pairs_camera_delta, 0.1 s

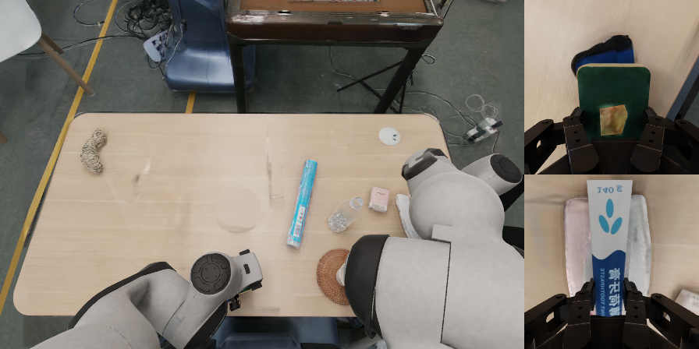R 500 117 878, 0 40 92, -100 6 -3, 29. L -88 304 785, 0 41 91, 36 85 -38, 56. Camera 891, 0 -40 -91

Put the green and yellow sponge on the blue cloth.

R: rotation rx=-0.1 ry=+0.1 rz=-0.1 grip=-18 | L: position x=+0 y=+0 z=+0 rotation rx=-0.2 ry=-0.1 rz=+0.1 grip=-10
